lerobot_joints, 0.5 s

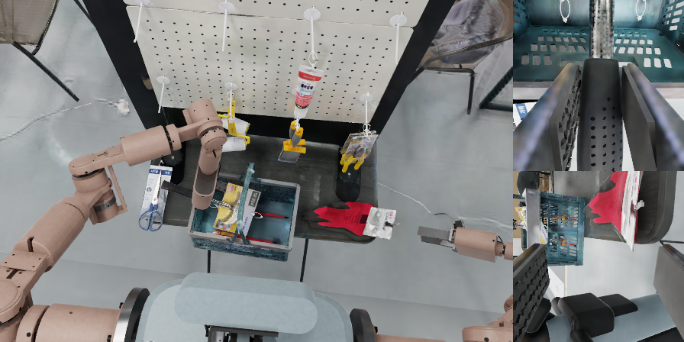R joints -88 55 127 -48 79 112 -40, 373 -468 146, 25 86 -45, 2 -46 -89, 60. L joints -142 -94 165 -62 132 -96 -150, 414 169 182, -7 17 -98, -100 3 8, 21. Camera -27 -12 1422, 40 3 -92, 9 -100 1
{"right_j1.pos": -87.6, "right_j2.pos": 54.9, "right_j3.pos": 126.9, "right_j4.pos": -47.5, "right_j5.pos": 78.8, "right_j6.pos": 111.9, "right_j7.pos": -40.3, "right_grip.pos": 73, "left_j1.pos": -142.0, "left_j2.pos": -94.2, "left_j3.pos": 165.3, "left_j4.pos": -61.5, "left_j5.pos": 131.9, "left_j6.pos": -96.0, "left_j7.pos": -150.5, "left_grip.pos": 25}

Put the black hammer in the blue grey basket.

{"right_j1.pos": -87.6, "right_j2.pos": 54.9, "right_j3.pos": 126.9, "right_j4.pos": -47.5, "right_j5.pos": 78.8, "right_j6.pos": 111.9, "right_j7.pos": -40.3, "right_grip.pos": 73, "left_j1.pos": -136.8, "left_j2.pos": -106.7, "left_j3.pos": 161.2, "left_j4.pos": -44.9, "left_j5.pos": 143.5, "left_j6.pos": -93.2, "left_j7.pos": -147.0, "left_grip.pos": 0}
